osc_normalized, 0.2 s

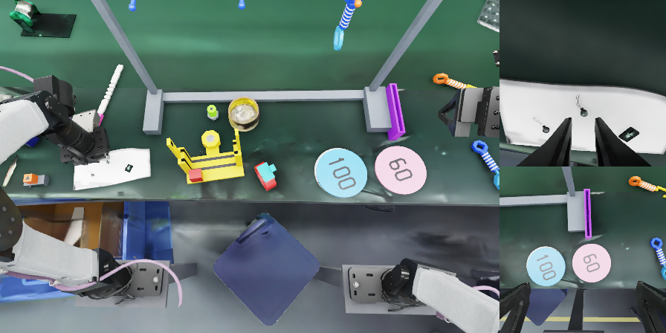R 281 -351 294, 45 3 -89, 0 -100 -3, 90. L 289 396 35, 0 2 -100, 29 -96 -1, 19. Camera 55 3 715, 30 2 -95, 2 -100 -2

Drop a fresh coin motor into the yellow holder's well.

[0.000, 0.000, 0.000, 0.000, 0.000, 0.000, -1.00, -0.001, -0.002, 0.000, 0.000, 0.000, 0.000, 0.57]
